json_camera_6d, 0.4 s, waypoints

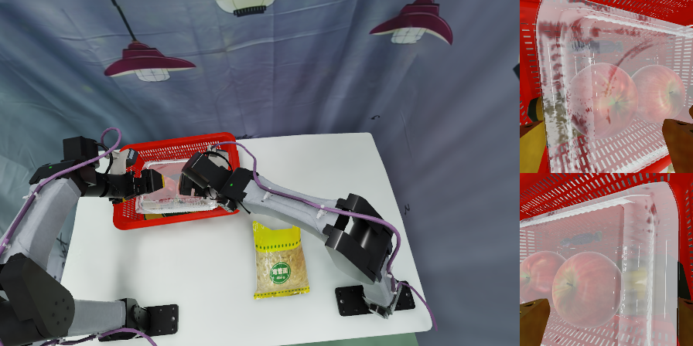R -153 32 752, -45 -3 89, 89 12 45, 93. L -308 41 742, 45 9 89, 87 -27 -41, 92. Camera 803, -1 -42 -91
{"right": {"position": [-0.153, 0.032, 0.752], "rotation": [0.121, -0.992, 0.031, 0.886, 0.122, 0.447], "gripper": 0.093}, "left": {"position": [-0.308, 0.041, 0.742], "rotation": [-0.199, -0.959, 0.204, 0.870, -0.269, -0.414], "gripper": 0.092}}

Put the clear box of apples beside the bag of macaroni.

{"right": {"position": [-0.155, 0.029, 0.750], "rotation": [0.145, -0.989, 0.042, 0.867, 0.147, 0.475], "gripper": 0.093}, "left": {"position": [-0.305, 0.040, 0.750], "rotation": [-0.207, -0.956, 0.209, 0.851, -0.281, -0.444], "gripper": 0.093}}
